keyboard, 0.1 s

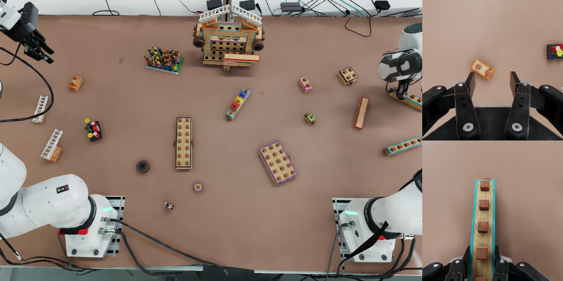R 855 1015 566, 43 86 -26, -53 1 -85, 32. L -643 837 642, 31 94 -10, 25 -18 -95, 51. Camera 1044, -1 95 33, 100 1 0

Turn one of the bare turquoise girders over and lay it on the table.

R> r1 x32
